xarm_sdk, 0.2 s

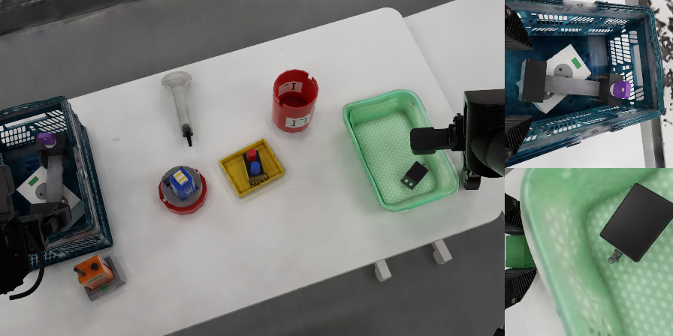R 367 -622 21, -11 -23 -97, 91 -42 0, 35. L 538 255 178, 55 -7 -83, -16 -99 -2, 74. Camera 129 -21 1166, 34 -12 -93, -34 -94 0
right.set_servo_cartesian([367.2, -622.1, 21.1, -179.8, 14.8, 65.0])
right.set_gripper_position(289)
left.set_servo_cartesian([537.5, 254.8, 177.8, -178.5, -33.4, -9.8])
left.set_gripper_position(615)

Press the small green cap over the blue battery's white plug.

right.set_servo_cartesian([366.5, -622.3, 54.5, -179.9, 14.9, 65.2])
right.set_gripper_position(0)
left.set_servo_cartesian([526.1, 228.9, 202.2, -173.2, -36.5, -18.8])
left.set_gripper_position(400)
